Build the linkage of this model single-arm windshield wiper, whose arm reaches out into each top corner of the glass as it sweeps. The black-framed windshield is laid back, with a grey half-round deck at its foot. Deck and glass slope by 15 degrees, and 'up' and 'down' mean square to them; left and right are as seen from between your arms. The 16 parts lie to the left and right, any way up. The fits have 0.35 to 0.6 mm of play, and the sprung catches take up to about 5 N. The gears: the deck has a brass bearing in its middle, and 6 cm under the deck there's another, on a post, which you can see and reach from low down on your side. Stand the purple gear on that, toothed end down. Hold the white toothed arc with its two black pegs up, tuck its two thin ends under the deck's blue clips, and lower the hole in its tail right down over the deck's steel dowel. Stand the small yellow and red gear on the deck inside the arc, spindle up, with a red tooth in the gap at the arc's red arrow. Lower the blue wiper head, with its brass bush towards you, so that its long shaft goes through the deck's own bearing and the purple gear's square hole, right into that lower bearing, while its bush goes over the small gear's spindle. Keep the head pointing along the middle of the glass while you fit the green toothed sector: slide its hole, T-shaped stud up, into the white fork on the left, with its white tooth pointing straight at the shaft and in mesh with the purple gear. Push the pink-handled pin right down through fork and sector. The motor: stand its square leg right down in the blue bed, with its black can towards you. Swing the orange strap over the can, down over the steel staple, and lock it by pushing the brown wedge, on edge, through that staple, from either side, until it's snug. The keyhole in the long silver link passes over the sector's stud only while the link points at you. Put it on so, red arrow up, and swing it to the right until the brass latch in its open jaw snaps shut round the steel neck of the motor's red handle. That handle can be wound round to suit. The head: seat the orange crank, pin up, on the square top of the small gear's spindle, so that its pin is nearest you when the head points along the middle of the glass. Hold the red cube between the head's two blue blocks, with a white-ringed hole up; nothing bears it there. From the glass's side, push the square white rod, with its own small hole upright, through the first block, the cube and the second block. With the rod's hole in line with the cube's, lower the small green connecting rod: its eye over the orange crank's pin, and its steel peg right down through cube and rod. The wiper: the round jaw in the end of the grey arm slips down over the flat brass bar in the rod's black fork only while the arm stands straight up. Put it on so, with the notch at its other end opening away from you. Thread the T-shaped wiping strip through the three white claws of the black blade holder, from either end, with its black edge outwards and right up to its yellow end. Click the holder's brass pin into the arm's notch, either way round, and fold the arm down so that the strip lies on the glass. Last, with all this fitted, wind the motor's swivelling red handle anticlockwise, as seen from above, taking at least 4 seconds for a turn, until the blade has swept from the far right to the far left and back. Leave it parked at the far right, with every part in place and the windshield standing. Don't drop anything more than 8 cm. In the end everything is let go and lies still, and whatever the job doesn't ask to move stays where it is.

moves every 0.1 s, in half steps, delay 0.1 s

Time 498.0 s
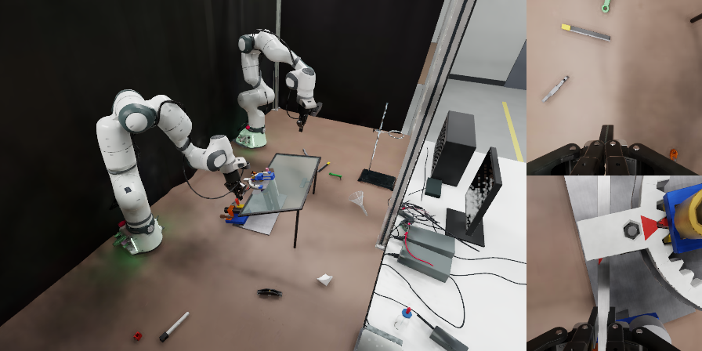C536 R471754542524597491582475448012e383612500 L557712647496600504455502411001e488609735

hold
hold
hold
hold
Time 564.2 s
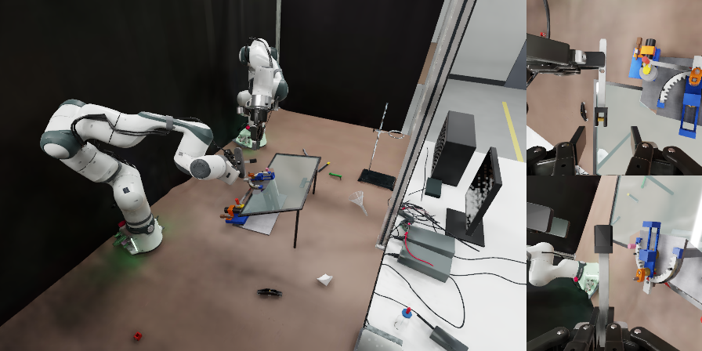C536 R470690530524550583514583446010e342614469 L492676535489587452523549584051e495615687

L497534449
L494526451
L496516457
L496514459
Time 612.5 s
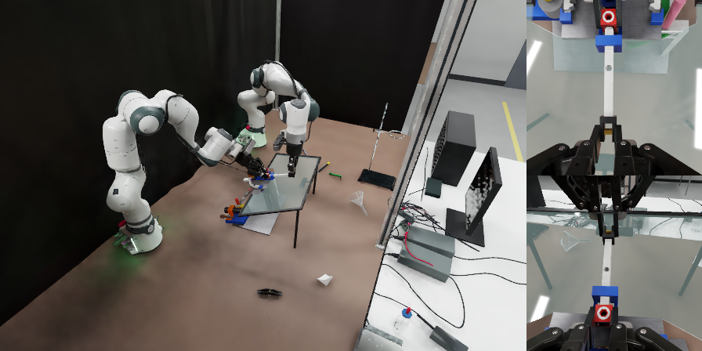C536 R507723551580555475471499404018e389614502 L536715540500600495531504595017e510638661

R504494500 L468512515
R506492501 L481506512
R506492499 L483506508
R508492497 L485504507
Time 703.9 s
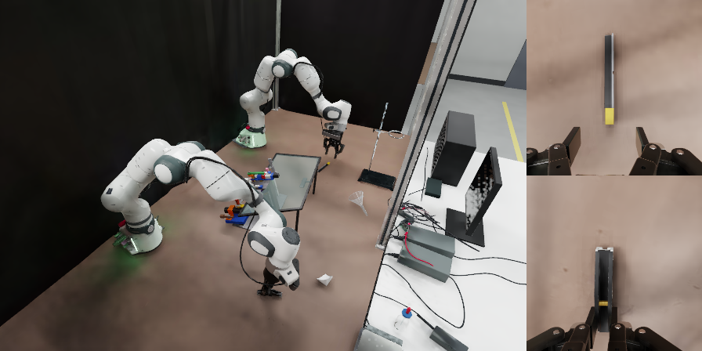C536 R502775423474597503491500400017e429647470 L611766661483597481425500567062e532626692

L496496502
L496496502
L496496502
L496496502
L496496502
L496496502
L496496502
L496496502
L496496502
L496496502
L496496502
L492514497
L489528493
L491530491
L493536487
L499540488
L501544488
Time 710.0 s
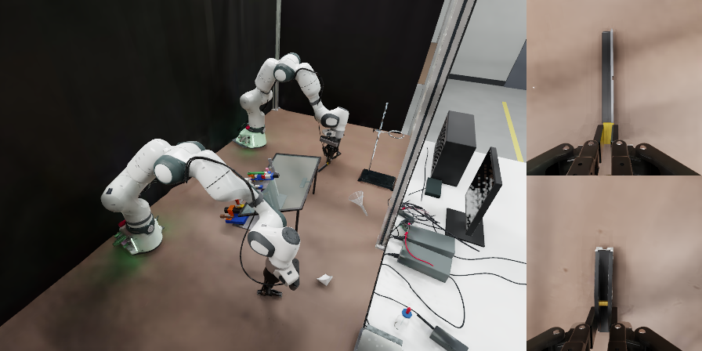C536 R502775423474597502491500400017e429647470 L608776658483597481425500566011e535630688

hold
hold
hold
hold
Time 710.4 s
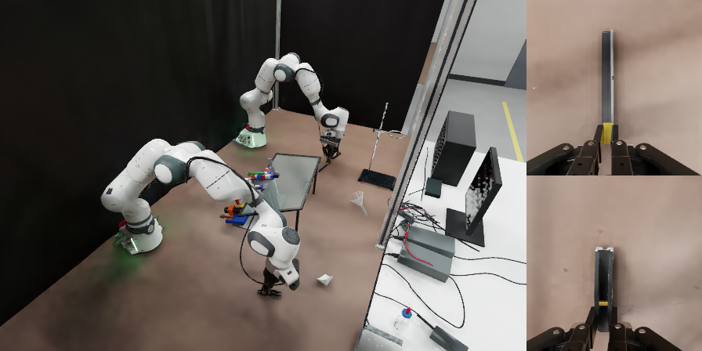C536 R502775423474597502491500400017e429647470 L608776658483597481425500566011e535630688

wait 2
R502468502 L500470502
R502438504 L498438500500498500490
R501400516499486494490 L481402488500492504490
R497374530497476492490 L460376478499484508490
R492364547495462486490 L435364468501478512490
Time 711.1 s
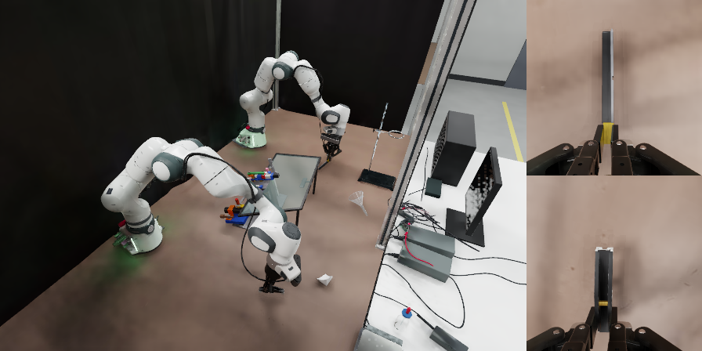C536 R505768424477597501493499400017e426643471 L608769658482597482424497565011e531627690

R482366563495452484490 L417362462503474514490
R477376570496448482490 L406368457503470516490
R475384574496446480490 L402372455502468518490
R477392576496444480490 L402380451500468518490
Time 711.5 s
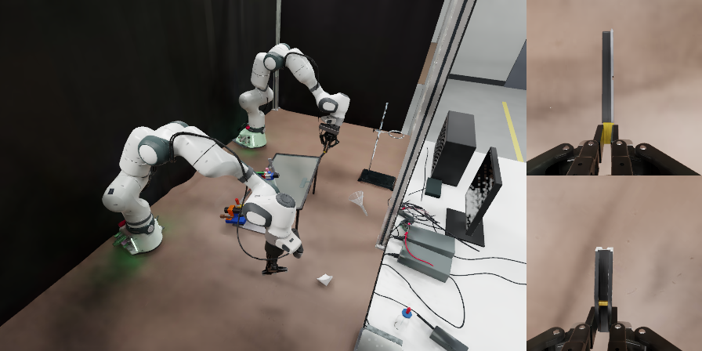C536 R507748432486599493514495401017e415630477 L597749651476595482416489553011e520617698

R479398576496444480490 L404384449500468518490
R483402579494444479490 L404388447503468516490
R487404579494444479490 L403392443503468516490
R490408581494444479490 L399394437503468516490
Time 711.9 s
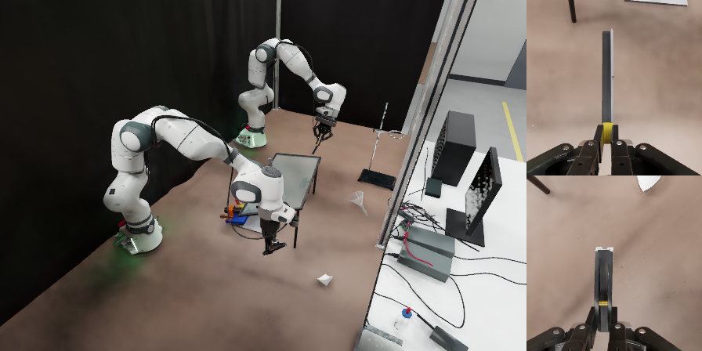C536 R507732443500599488538489408017e401619482 L582731644469593479410478537011e510611708

R492412582494444479490 L398396430502466518490
R494416582494444479490 L398400428502466518490
R496420582492446479490 L399404424502466518490
R497432572492452481490 L408416429501470516490
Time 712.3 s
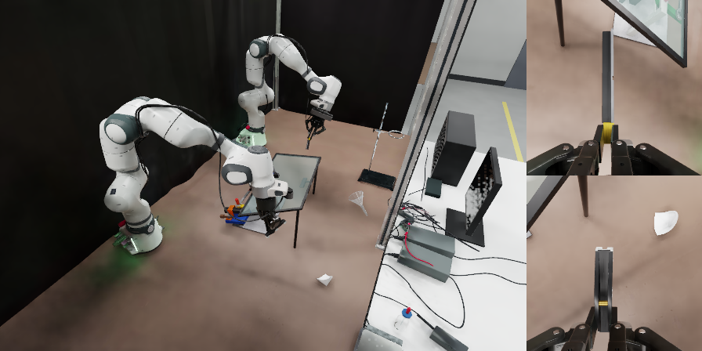C536 R509718457515598487560481422017e388613485 L567716634463590477408467520011e502609716

R498442562494456483490 L418426432499472514490
R499450554493460485490 L426434433495474514490
R497466534495470489490 L447450445493480511490
R499468536495472489490 L445452445493480511490
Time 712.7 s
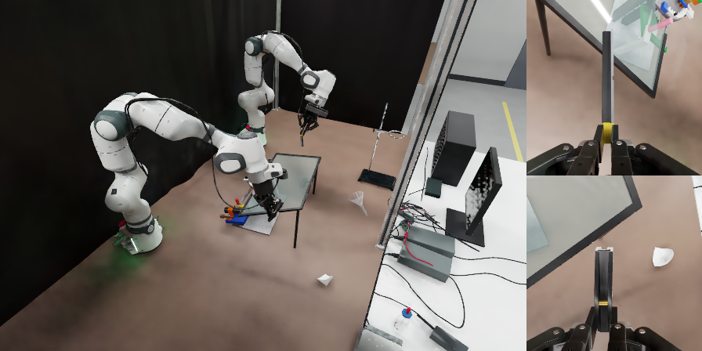C536 R511709467526596489572473436017e380611486 L555706626460588475408461506011e497608722

R502466540495470489490 L441450440495478514490
R506462549495466488490 L432444433495476516490
R502468540497472490490 L443450443493482511490
R502468544497472490490 L441448442493480513490
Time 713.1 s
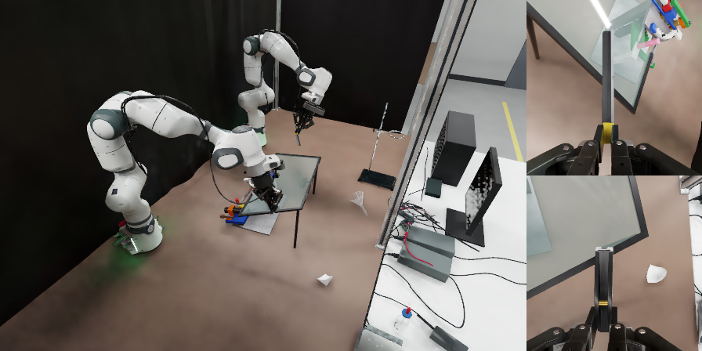C536 R512704474533594490578467447017e376610487 L547700620458587473410456496011e495608724

R504466547497470490490 L439446440493478513490
R507462555497466488490 L432442433495476516490
R504470545499474490490 L443452443493482511490
R504470549501472490490 L441450440493480513490
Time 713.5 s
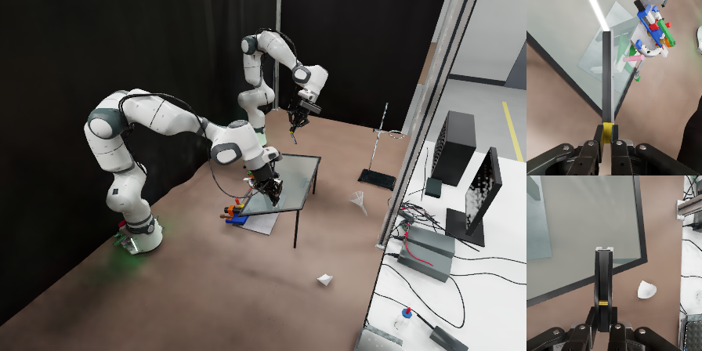C536 R514700480539592492583461459017e374610488 L539695614456585470414451487011e493608726

R505470551501470490490 L440448436493478513490
R509466557501468488490 L434444430495474516490e476500504
R504472547501474490490 L445452439493480511490e478500500
R506472549501474490490 L446450437493478511490
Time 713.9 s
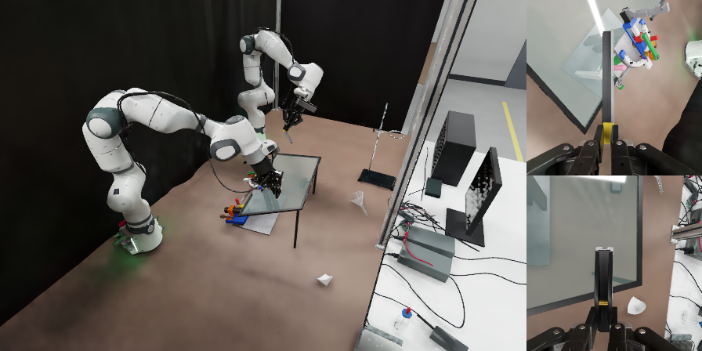C536 R516695488545589496585456471017e372609488 L529689608454582467419446478011e491608727

R507472551501470488490 L448448435493476511490
R511468557499468488490 L442444430495472514490
R506476545501474490490 L453452439493478511490
R508474547501474490490 L450450437493478513490
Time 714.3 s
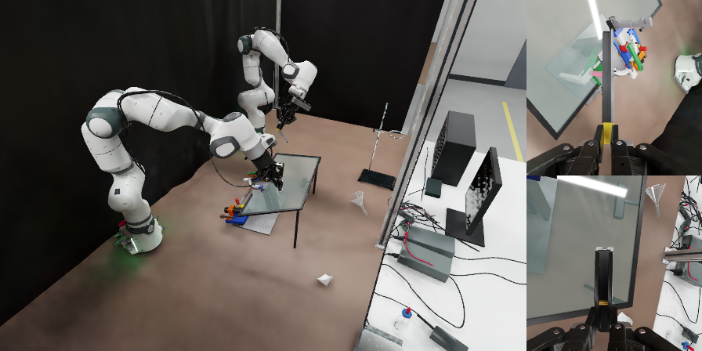C536 R519692495550586501585451483017e371609488 L520684602453580463425442469011e488608728

R510472549499470488490 L446446433493476515490
R513470555499468488490 L437442426495474516490
R510474543499474490490 L448448435493480513490
R512474543499474490490 L442448432493478513490
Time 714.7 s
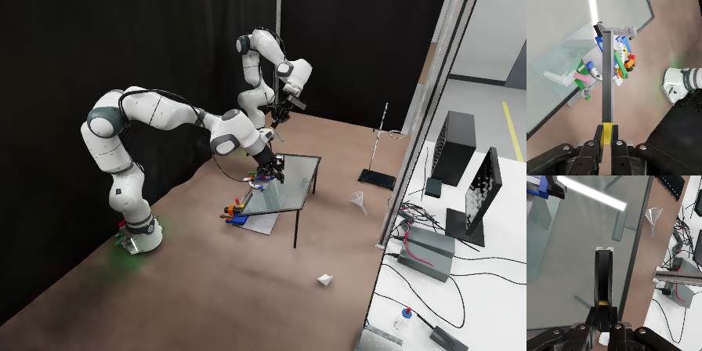C536 R521688503554584507584446496017e371609489 L512679596453578459432438461011e487608729

R516470546499472488490 L440446430495476516490
R519466552499468486490 L433442425494472518490
R518472542501474490490 L446450437495478514490
R522470548499472488490 L454452428493478513490
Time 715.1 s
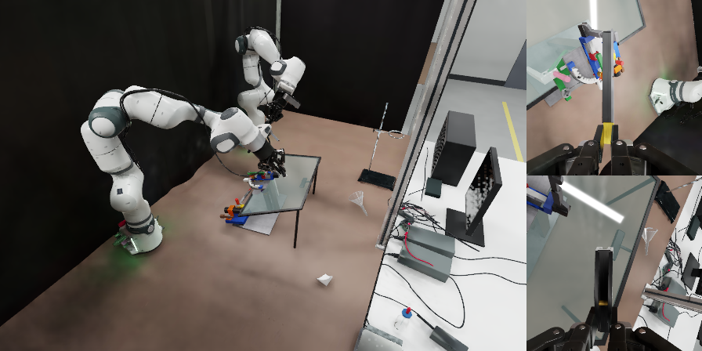C536 R522685511558580513580441508017e371609489 L503674589453576455440435453011e485608729

R527468551499470488490 L465456422493480515490
R531468553497468486490 L469458419493480515490
R529476539499476490490 L477468428495486514490
R531482533499480492490 L492480429495490510490
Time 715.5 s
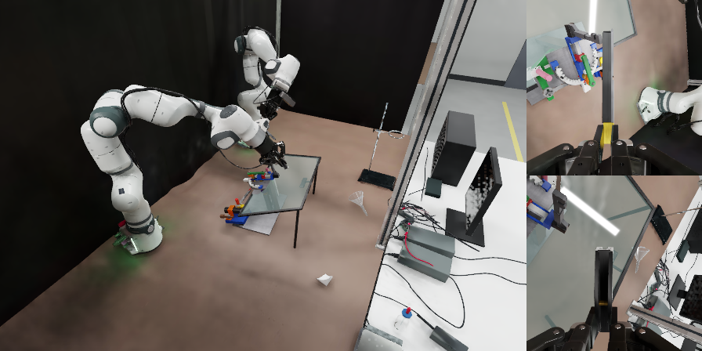C536 R523681519560577521575437519017e371609489 L498669584454574451448433447011e485608728

R532486527499482492490 L506490430493494507490
R534488527499482492490 L514496431493496507490
R532488525499484492490 L514496433493498507490
R530490521501486494490 L512494437493498507490
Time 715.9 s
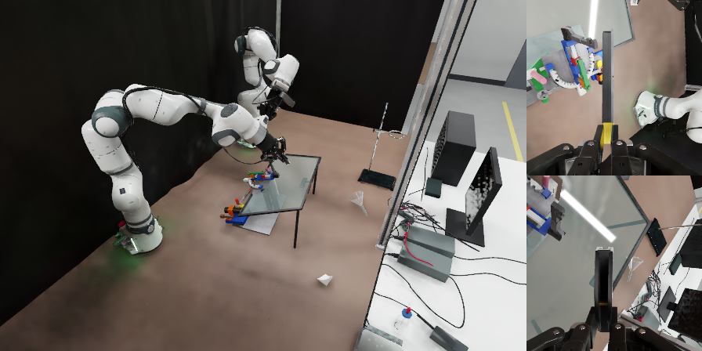C536 R525679523561575525571434527017e372609490 L498669580455574450450433446011e485608726

R528490519501488494490 L513492441493498507490
R528490519501488494490 L513492443493498505490
R528490519501488494490 L515490445493498505490
R527492517501490494490 L515490447493498505490
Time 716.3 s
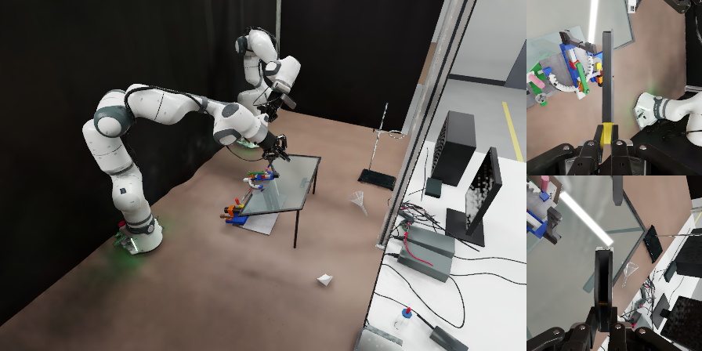C536 R526678526561574528567433531017e373610490 L499669577454574450450433445011e487608723

R525494510500492496490 L515492451493498505490
R524498506 L512492455493498505490
R522498502 L510492459493498505490
R522498502 L510490461491498505490
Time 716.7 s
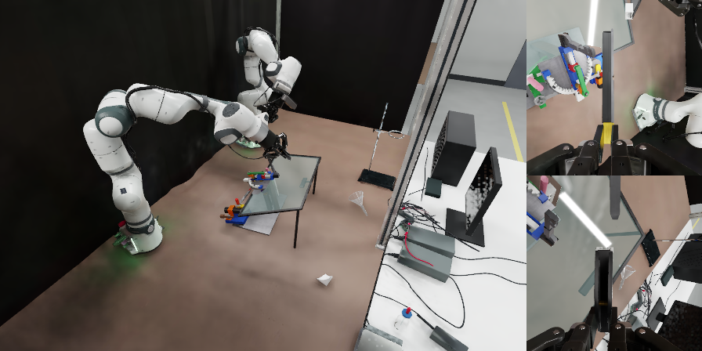C536 R527677528561574529566432533017e374610490 L500669576454574450451432445011e487608721

R520498502 L510490461491498505490
R520498502 L507492467494500503490
R518500502 L504498474
R514500501 L499500484
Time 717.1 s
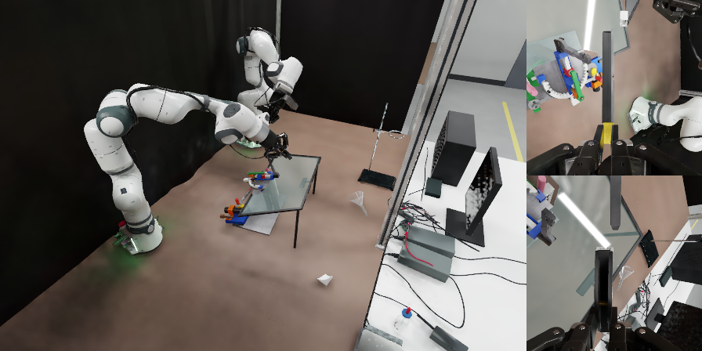C536 R528677528562573530565432533017e375610491 L501668572454572448453430446011e488608719

R508500501 L497500494
L496498500
L497496506
R494500499 L497496506
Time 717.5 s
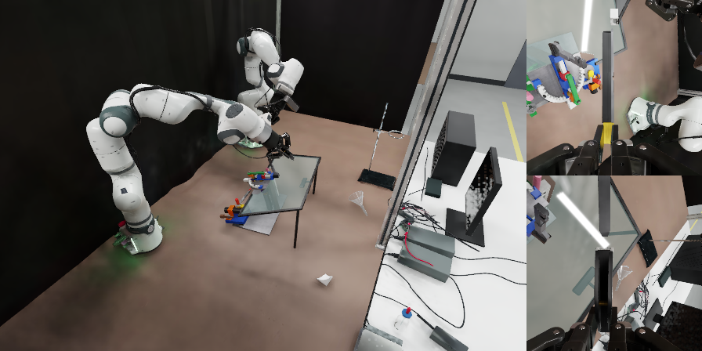C536 R530677528562573530565431533017e377610491 L501669570453571448452430447011e489608717

R494500499 L499498508
R494500499 L499498508
R494500499 L499498508
R494500499 L499498508
R494498499 L497498508
R494498499 L497498508
R494498499 L497500508
R494498499 L497502508
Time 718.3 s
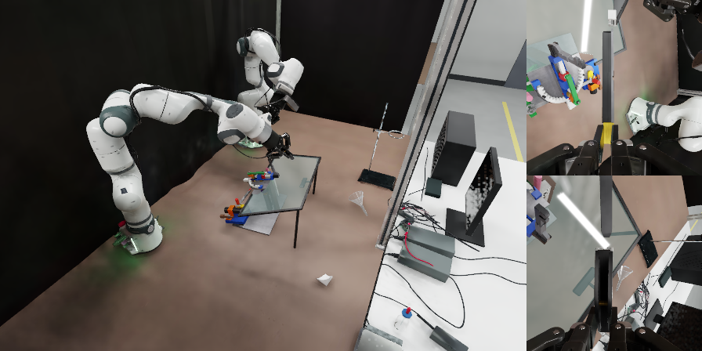C536 R530677528561573530565432534017e377610491 L501668570453571447452430448011e489608717

R494498499 L499504508
R494498499 L499504506
R494500497 L500504504
R496500498
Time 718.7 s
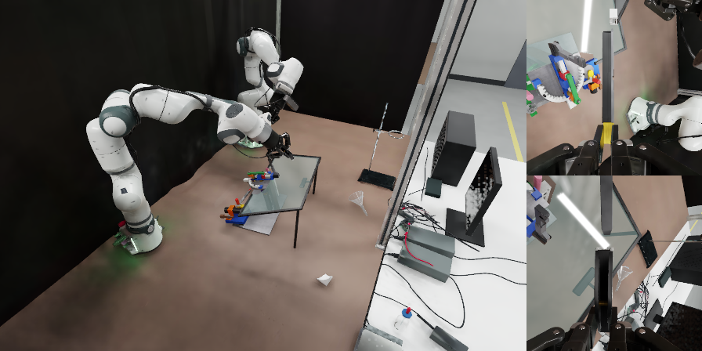C536 R530677528561573530565432534017e376610491 L501668571453571448452430447011e489608718

R496502498
R496504498
R498504498
hold
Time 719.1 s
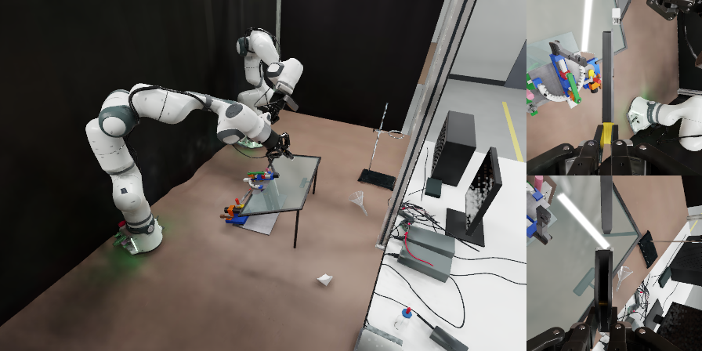C536 R529677528561573530565432533017e376610491 L501668571453571448452430447011e489608718

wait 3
L503498494
L503498488
L505496484
L506496478502500502490
L506496480
L504498480
L504500480
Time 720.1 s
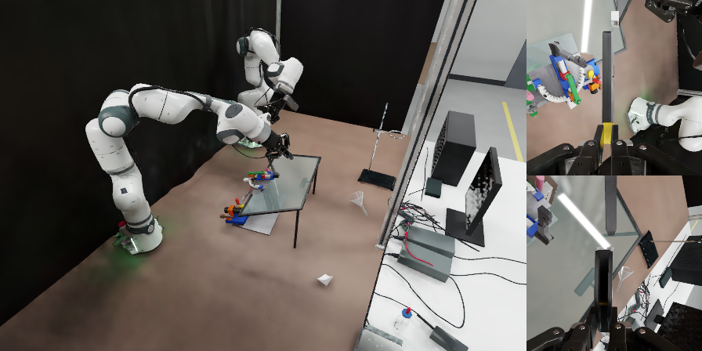C536 R529677528561573530565432533017e376610491 L501668571453571447452430447011e489608718

L504500482
L504500482
L504500482
L502502482
L501504486
L501504490
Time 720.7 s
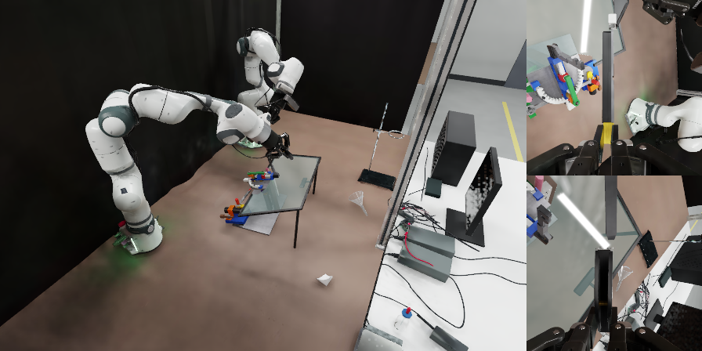C536 R529677528561573530565432533017e376610491 L501668569453571447452429448011e489608716

L500502496
hold
L500498504
L499498506
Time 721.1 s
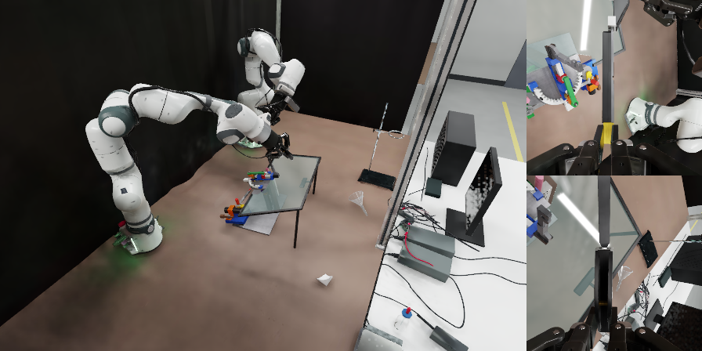C536 R529677528561573530565432533017e376610491 L501668568452571448453429447011e490608714

L499498506
L499500506
L501500506
L501500506
L499500506
L499500506
L501500506
L499500506
L499500506
L499500506
L499500506
L499502506
L500502504
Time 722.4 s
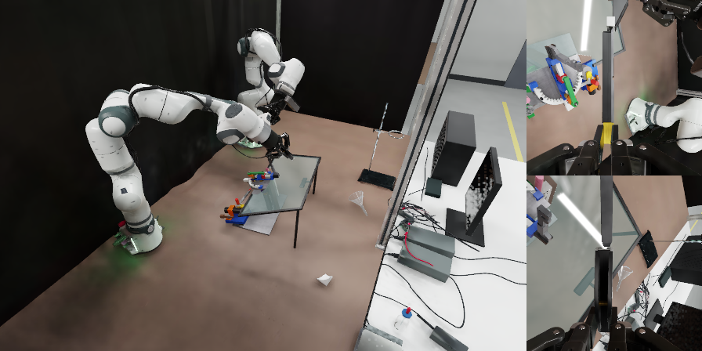C536 R529677528561573530565432533017e376610491 L501668568452571448453430447011e490608715

L500504504
hold
hold
hold
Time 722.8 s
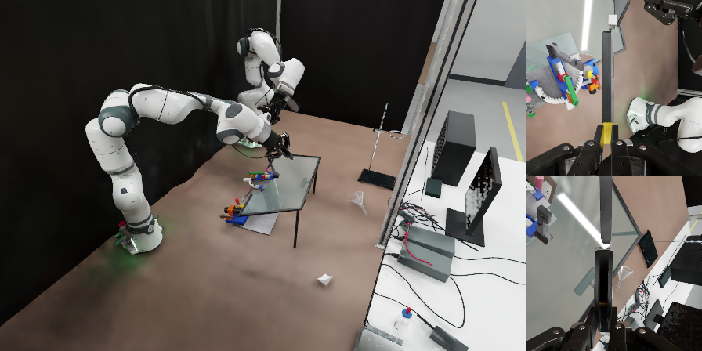C536 R529677528561573530565432533017e376610491 L501668569452571448453430447011e490608715

hold
L500500498
L498502496
L498502496
L498502496
L498502496
L498502496
L498502496
L498502496
L498502496
L498500496
L498500496
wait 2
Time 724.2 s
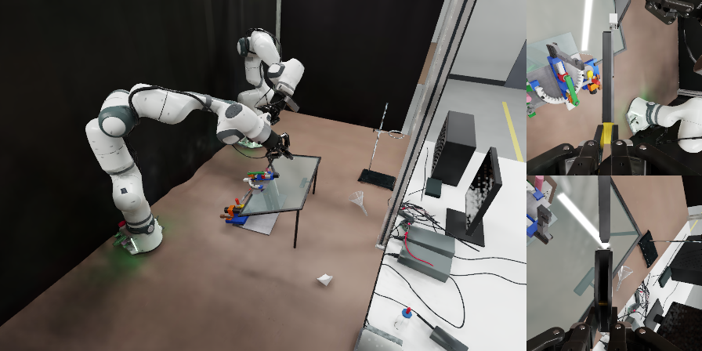C536 R529677528561573530565432533017e376610491 L501668569453571448453430447011e490608715

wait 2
L502502496
L506504497498502500490
L507504495
L509506495
L507504493
L505502488
L505500488
L505500486
L507502489
L509504489
L511504491
L513506491
L511504489
L509504487
L505504484
L506502480
L508504481
L510504481
L510504481
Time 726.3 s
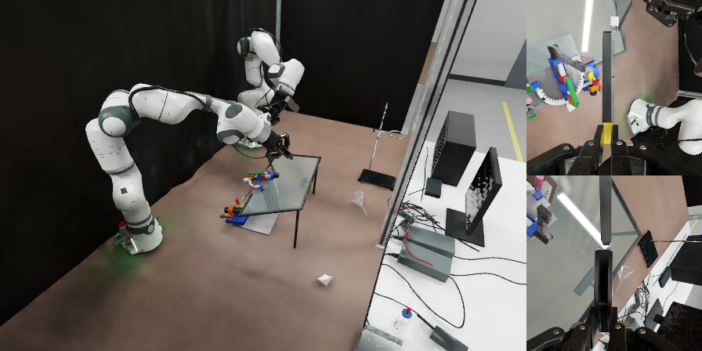C536 R529677528561573530565432533017e376610491 L502669568453571448453430446011e490608715

L512502479
L514502477
L514500475
L514500477
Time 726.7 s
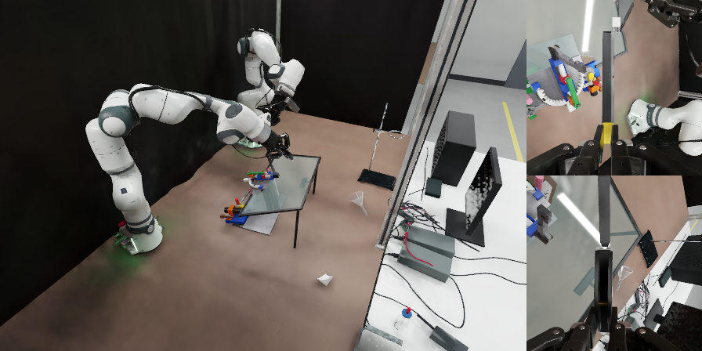C536 R529677528561573530565432533017e376610491 L502669568453571448453430446011e490608714

L514500477
L514500479
R500498504 L512500479
R500498504 L512498481
R497498506 L512498481
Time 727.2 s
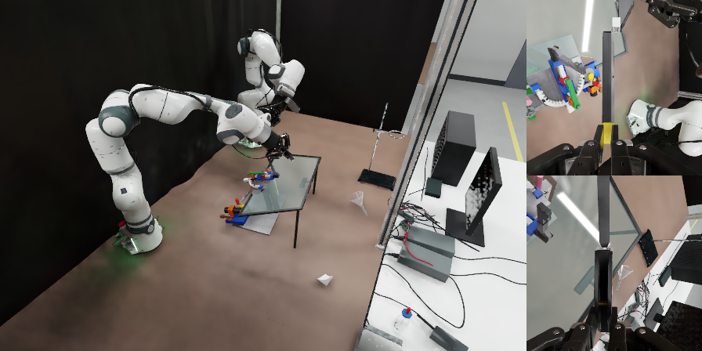C536 R529677527562573530565431533017e376610491 L502669567453571448453430446011e490608714

R497500510 L509498485
R497500514 L509498489
R497498516 L507498491
R495498516 L507498491
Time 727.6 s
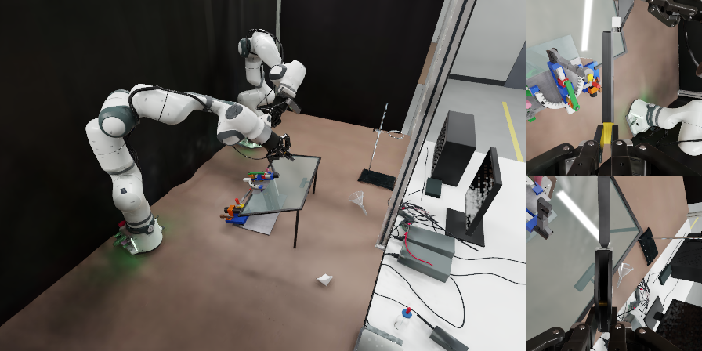C536 R530677526562573529565431533017e376610491 L503670566452571449453430447011e491608712

R494498518 L507496493
R494498518 L507496493
R494498518 L502496496
R494498518 L498496500496502500490
R494498518 L493496505496504500490
R495498516 L494496503
R495498516 L494496503
R495498516 L496494504
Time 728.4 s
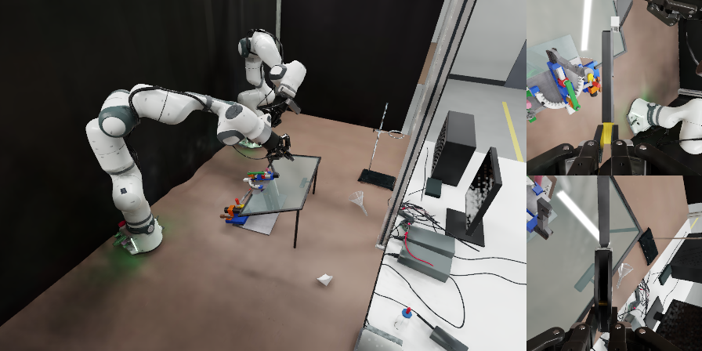C536 R530677526562573529565431533017e376610491 L503670566452571449452430447011e491608712

R495498516 L496494504
R495498516 L496494504
R495498516 L496494504
R495498514 L496494504
R495498514 L496494504
R495498514 L494494503
R495498514 L491494505
R495498514 L491494505
R495498514 L491494505
R495498514 L491494505
R495498514 L491494505
R495498514 L491494505
R495498514 L491494505
R495498514 L492494503
R495498514 L492494503
R495498514 L491494505
R495498514 L491494505
R495498514 L491494505
R495498514 L491494505
R495498512 L491494505
R495498512 L491494505
R495498512 L491494505
R495498512 L491494505
R495498512 L491494505
R495498512 L491494505
R495498512 L492492503
R495498512 L492492499496502502490
R495498512 L494492499
R495498512 L496492498
R495498512 L498494500
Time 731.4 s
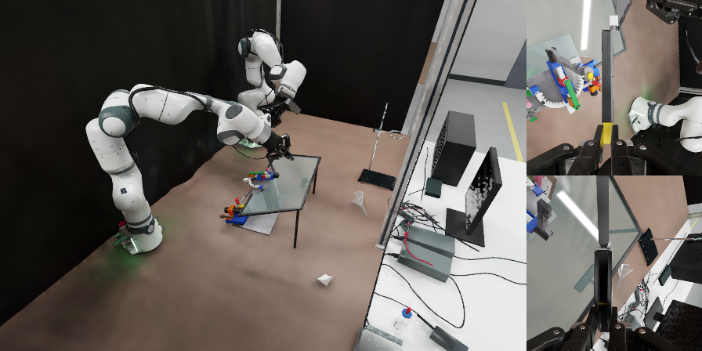C536 R530677526562573530565431534017e376610491 L502670567452571449451430448011e491608712

R495498512 L500496500
R495498512 L500496498
R495498512 L500496496
R495498512 L499494494
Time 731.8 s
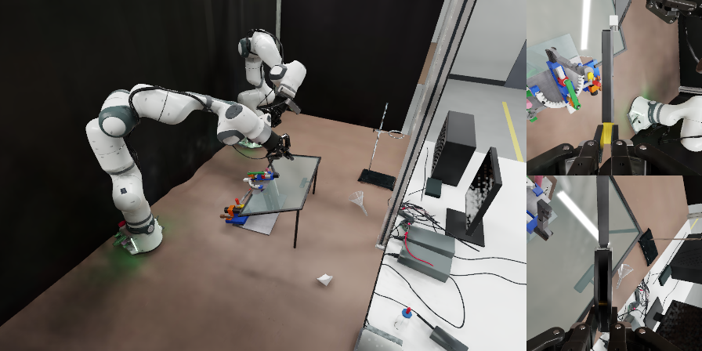C536 R530677526562573530565431534017e376610491 L503670567451571450451430449011e491608712

R495498512 L497494492
R497498512 L497492490
R497498512 L495492488
R497498512 L499494490
R497498512 L501494490
R497498510 L503496492
R497498510 L507496493
R497498510 L505496490
R497498510 L505496488
R497498510 L505496484
R497498510 L506496482
R497498510 L508496481
R497498510 L510496477
R497498510 L510496477
R495498512 L510496479
R495498512 L510496479
R495498514 L510496481
R495498514 L510496481
R495498514 L510496481
R495498514 L510496481
R495498514 L510496481
R495498514 L505494484
R495498514 L501494490
R495498514 L499492494
R495498514 L496492498
R495498514 L492492501
R495498514 L489490505498500504490
R495498514 L489490505
R495498514 L489490505
R495498514 L489490505
R495498512 L489490505
R495498512 L489490505
R495498512 L489490505
R495498512 L489490505
R495498512 L489490505
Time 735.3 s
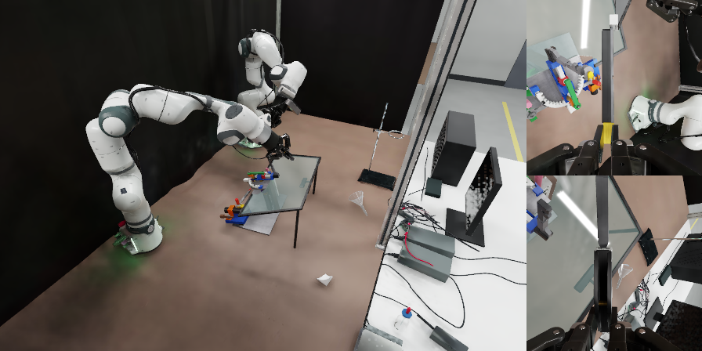C536 R530677526562573530565431534017e376610491 L502670567451571450450430449011e492608711

R495498512 L489490505
R495498512 L487488507
R495498512 L488488505
R495498512 L488488505
R495498512 L488488505
R497498510 L488488505
R497498510 L488488505
R497498510 L488488505
R497498510 L488488505
R497498510 L488488505
R497498510 L488488505
R497498510 L485488507498498504490
R497498510 L485488507
R497498510 L486488505
R497498510 L486488505
R497498510 L486488505
R497498510 L486488505
R497498510 L488488505
R497498510 L488488505
R497498510 L488488505
R497498510 L489488505
R497498510 L492490503497498506490
R497498510 L490490501497498506490
R497498510 L490488499
L492490497
R501498490 L490488495
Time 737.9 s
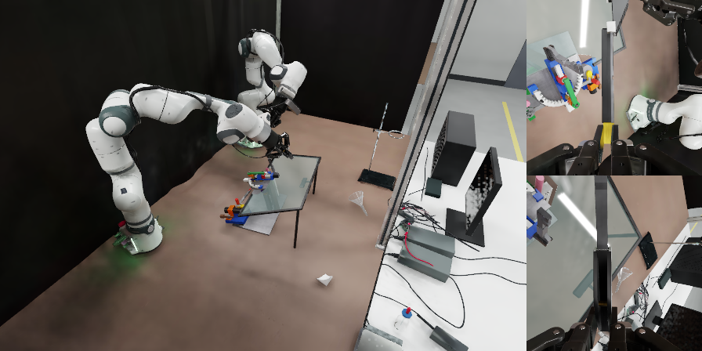C536 R529677529561573531564431535017e376610491 L502670567450571450451429449011e492608711

R501498488 L490488495
R501498488 L490488495
R501498488 L492490497
R501500490 L494492497
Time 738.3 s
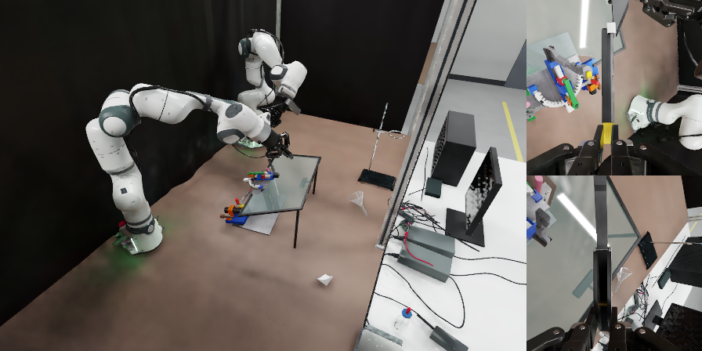C536 R529677529561573531564431534017e376610491 L502670566450571450451429449011e492608711

R499500492 L496494500
R499500494 L500498502
L498498502
L498498500
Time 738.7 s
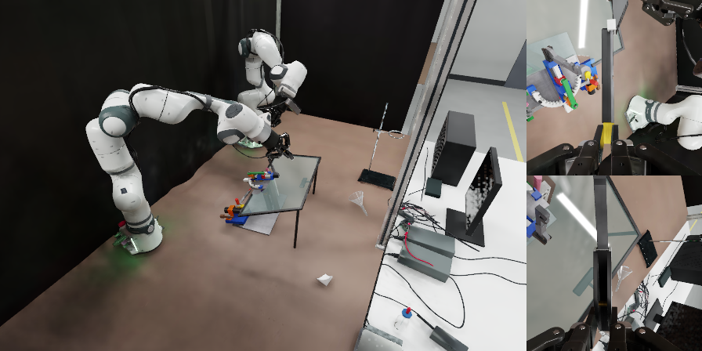C536 R529677528561573530565431533017e376610491 L502669566450570449452429449011e492608711

L496498498
L494498495
L493496493
L493496491
L495498491
L499498492
L501500492
L503500490
L503502488
L505502488
L505502488
L503500490
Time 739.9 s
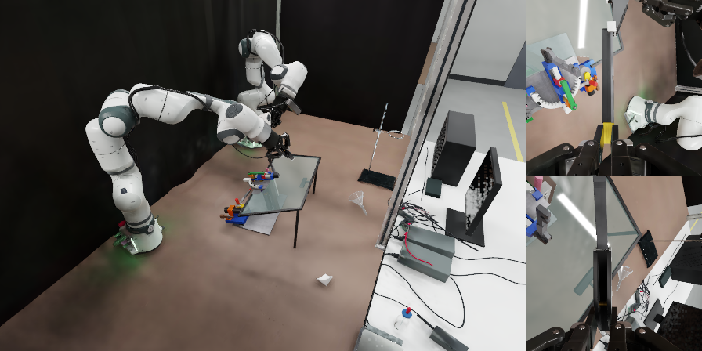C536 R529677527561573530565432533017e376610491 L502669565450570449452429449011e492609711

L503500492
L503500492
L503500494
L503500494
R498502504 L503500494
R498502504 L502500496
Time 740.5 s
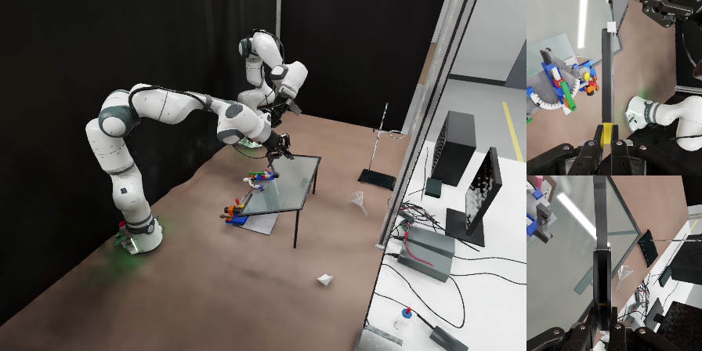C536 R529677527561573530565432533017e376610491 L502669565450570449452429449011e492609710

R497500506 L502500496
R499500506 L502500496
R499498506
R499498506
